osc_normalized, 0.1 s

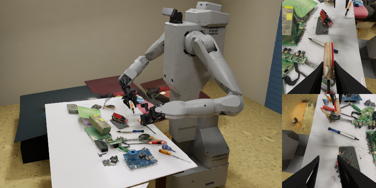R 400 -37 125, -8 69 -72, 99 10 -2, 46. L 411 207 111, 13 -74 -66, -99 -16 -2, 26. Camera 991 1686 888, -33 -88 -34, -93 36 0

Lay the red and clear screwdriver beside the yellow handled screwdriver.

[0.045, -0.051, -0.026, -0.060, -0.009, 0.067, -0.06, 0.006, 0.170, -0.025, 0.007, 0.000, 0.060, 0.70]
